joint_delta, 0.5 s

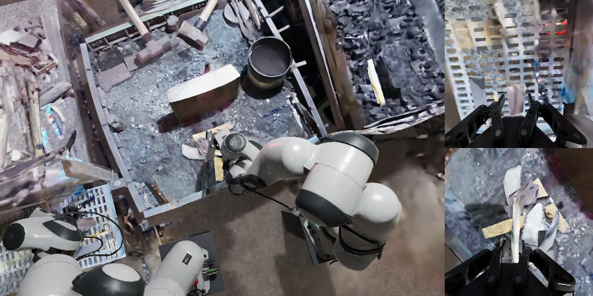R joints 38 29 3 -139 1 170 -22, 371 23 92, 3 6 -100, 87 -49 0, 40. L joints 42 -3 13 -153 1 149 -37, 239 642 236, 0 0 -100, 100 1 0, 61. Camera 198 92 1304, 18 -5 -98, -25 -97 0

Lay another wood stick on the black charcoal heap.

R505544498526499526503500 L500492500497500496502499
